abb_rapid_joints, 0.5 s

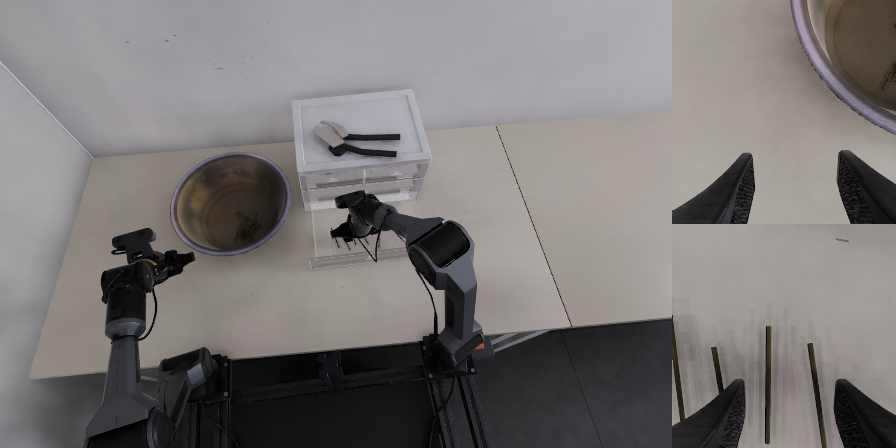R joints 38 112 -66 -6 37 23, 343 -116 27, 19 4 -98, 20 -98 0, 50. L joints 9 55 -41 2 50 -4, 227 353 199, 49 15 -86, 26 -96 -2, 45. Camera -115 -32 988, 46 -2 -89, -9 -100 -2
T_ROB_R: MoveAbsJ [38.0,112.1,-65.6,-5.8,36.7,22.5], vmax, fine, tool0;
T_ROB_R: g_MoveTo 49.8;
T_ROB_L: MoveAbsJ [8.8,54.8,-40.5,2.4,49.8,-4.1], vmax, fine, tool0;
T_ROB_L: g_MoveTo 45.4;

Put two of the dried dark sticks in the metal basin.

T_ROB_R: MoveAbsJ [38.0,112.7,-65.2,-5.6,36.7,22.3], vmax, fine, tool0;
T_ROB_R: g_MoveTo 0.0;
T_ROB_L: g_MoveTo 46.3;
